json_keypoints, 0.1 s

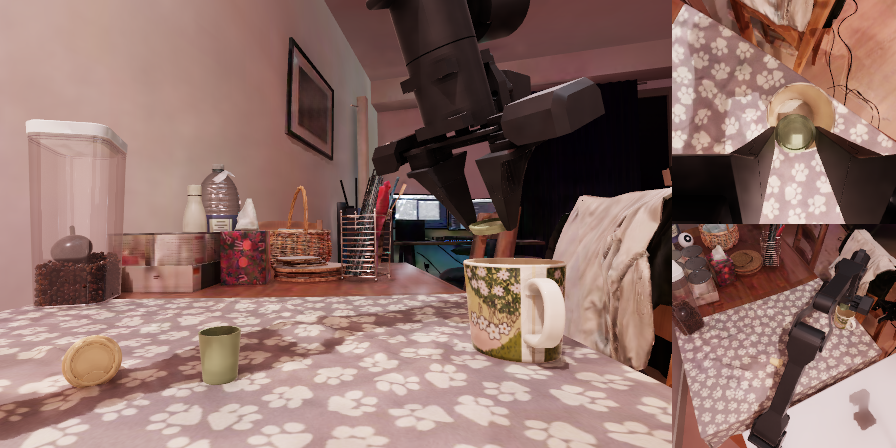R 286 -456 120, 20 -33 -92, -85 -53 0, 32. Camera -42 -322 109, 100 0 2, 0 -100 -2
{"arm": {"points": [261.2, -416.9, 230.7, 307.7, -442.0, 119.8, 263.6, -469.8, 119.9]}}

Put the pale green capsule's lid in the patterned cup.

{"arm": {"points": [263.1, -419.9, 230.7, 307.8, -447.2, 120.3, 268.5, -472.2, 120.3]}}
